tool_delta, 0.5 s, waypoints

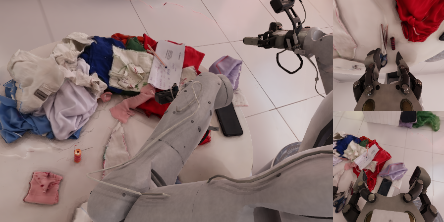R 443 525 673, -48 60 64, 80 1 60, 121. L 249 723 383, 6 100 4, 91 -7 41, 38. Camera 822, 24 81 53, 96 -28 0

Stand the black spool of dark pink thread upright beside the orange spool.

L500525529504479492503
